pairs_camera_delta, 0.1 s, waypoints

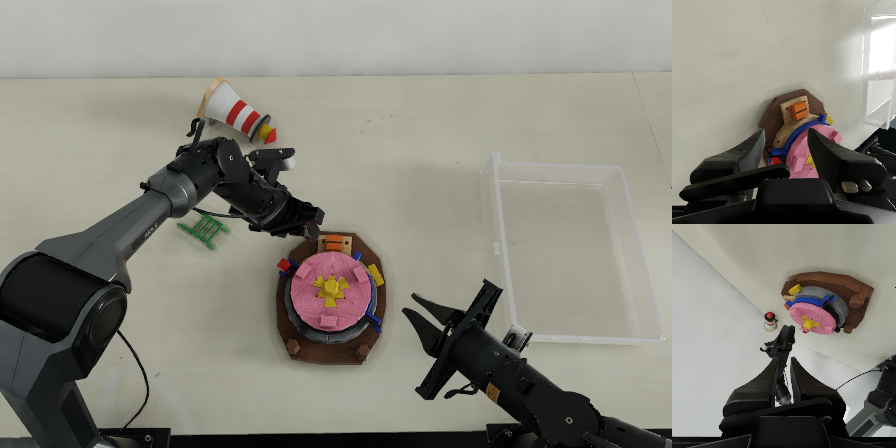R 108 111 658, -60 -45 66, -49 86 14, 15. L -62 10 813, 44 41 80, 86 7 -51, 54. Camera 834, 0 -42 -91

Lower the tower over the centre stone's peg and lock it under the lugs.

R: position x=+0 y=+0 z=+0 rotation rx=-0.1 ry=-0.3 rz=+0.3 | L: position x=+8 y=-27 z=+12 rotation rx=+0.7 ry=+4.0 rz=-7.7 grip=+8
